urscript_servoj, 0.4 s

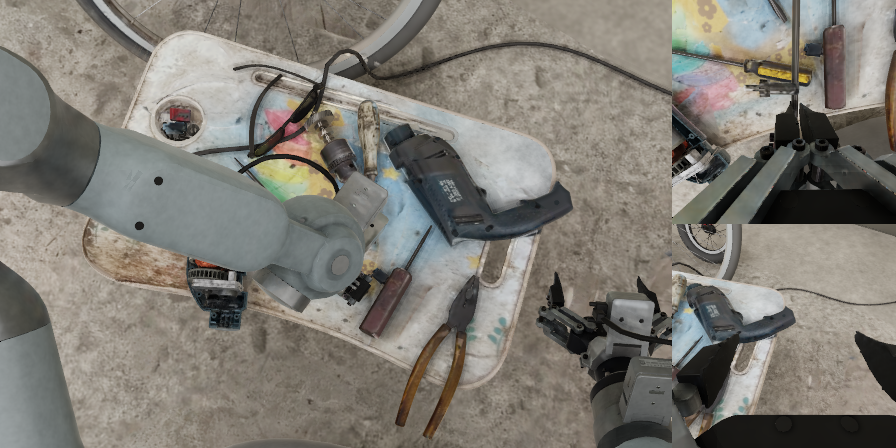R joints -80 37 17 138 62 -32 40, 421 -205 178, 81 14 -57, 17 -99 0, 92. L joints -55 -65 111 -118 -154 14 -40, 365 88 98, 13 -5 -99, -39 -92 0, 5. Camera 115 31 1223, 27 7 -96, 24 -97 0
servoj([-1.3940, 0.6402, 0.3039, 2.4127, 1.0753, -0.5612, 0.7033]) # right
rq_move(0) # right
servoj([-0.9650, -1.1264, 1.9290, -2.0640, -2.6846, 0.2440, -0.6932]) # left
rq_move(241) # left

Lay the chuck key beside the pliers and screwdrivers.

servoj([-0.7564, -1.3436, 1.7266, -1.8400, -2.7604, 0.2382, -0.8235]) # left
rq_move(255) # left
